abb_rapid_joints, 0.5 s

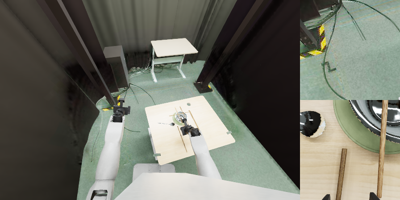R joints 12 -5 -4 85 21 -39 26, 463 -263 84, 47 11 -87, 31 -95 4, 33. L joints -7 8 1 -98 -1 39 0, 590 295 274, 79 10 -61, 0 -99 -15, 89. Torso joints -135. Base. Camera 159 59 999, 57 0 -82, 0 -100 1
T_ROB_R: MoveAbsJ [12.3,-5.0,-3.6,85.1,20.7,-38.9,26.5], vmax, fine, tool0;
T_ROB_R: g_MoveTo 33.5;
T_ROB_L: MoveAbsJ [-6.8,7.8,1.1,-98.0,-1.1,39.4,0.0], vmax, fine, tool0;
T_ROB_L: g_MoveTo 89.5;
Set_torso [-135.0];
Set_base [0.0,0.0,0.0];

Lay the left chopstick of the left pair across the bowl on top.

T_ROB_R: MoveAbsJ [14.8,-1.0,-6.4,85.6,19.4,-37.5,22.6], vmax, fine, tool0;
T_ROB_R: g_MoveTo 34.5;
T_ROB_L: g_MoveTo 89.3;
Set_base [0.0,0.2,0.0];
